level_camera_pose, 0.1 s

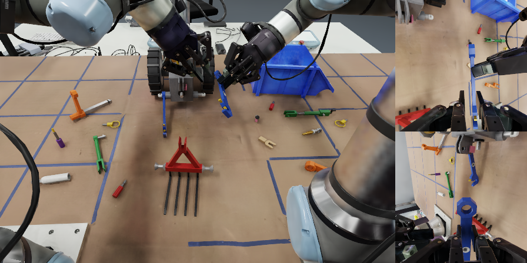R 75 338 538, -74 61 -29, 61 79 11, 18. L 20 294 501, 57 81 12, 82 -57 -2, 20. Camera 562, 1 70 71, 100 -1 0
R519585385426561471561579511018 L505573375557581512582443498020

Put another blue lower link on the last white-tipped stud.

R518582387423557472556582512000 L508573375557581512582442503020
